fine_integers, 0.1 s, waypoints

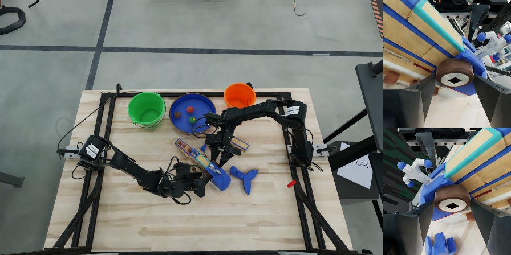R -22 -88 82, -87 34 -36, 49 50 -71, 51. L -78 -35 81, 36 -86 -36, -50 -51 70, 51. Camera -297 9 1021, 43 1 -90, -1 -100 -2
-2205,-8780,8214,-11366,-15897,3234,5098,-7766,-3452,8100,19897,-3251,7356,5100

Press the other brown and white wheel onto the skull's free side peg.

-1927,-8939,8190,-11386,-15874,3288,3558,-7578,-3476,8096,19891,-3054,7491,3552
